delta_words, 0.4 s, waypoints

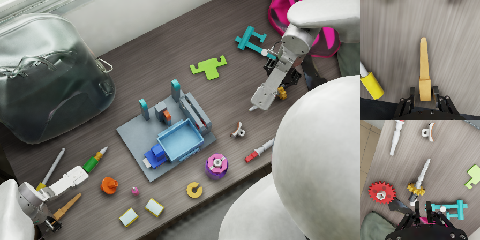R 246 1036 455, 0 100 0, -86 0 51, 11. L -336 1203 132, 0 100 1, 72 0 -70, 32. Camera 1220, 0 95 32, 100 0 0

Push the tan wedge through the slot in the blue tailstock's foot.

R right 0 tipaway 0 open 1 L down 2 near 1 tipaway 0 close 5
